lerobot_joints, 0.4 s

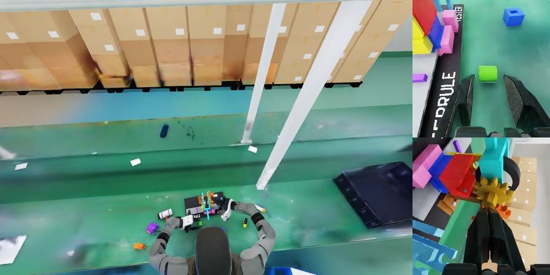R joints -45 -47 42 26 -46 -45 -3, 332 -45 114, 41 85 -34, 13 31 94, 0. L joints -32 43 -47 34 -25 -23 -59, 239 63 19, 3 -87 -49, -100 -4 0, 34. Camera -47 25 1129, 66 -4 -75, -7 -100 -1
{"right_j1.pos": -45.2, "right_j2.pos": -46.8, "right_j3.pos": 42.0, "right_j4.pos": 25.7, "right_j5.pos": -45.6, "right_j6.pos": -44.8, "right_j7.pos": -3.5, "right_grip.pos": 0, "left_j1.pos": -32.2, "left_j2.pos": 43.0, "left_j3.pos": -46.7, "left_j4.pos": 33.5, "left_j5.pos": -25.4, "left_j6.pos": -22.6, "left_j7.pos": -59.3, "left_grip.pos": 41}

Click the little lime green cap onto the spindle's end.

{"right_j1.pos": -45.2, "right_j2.pos": -46.8, "right_j3.pos": 42.0, "right_j4.pos": 25.7, "right_j5.pos": -45.6, "right_j6.pos": -44.8, "right_j7.pos": -3.5, "right_grip.pos": 0, "left_j1.pos": -32.9, "left_j2.pos": 40.5, "left_j3.pos": -47.4, "left_j4.pos": 35.2, "left_j5.pos": -24.2, "left_j6.pos": -22.5, "left_j7.pos": -57.9, "left_grip.pos": 36}
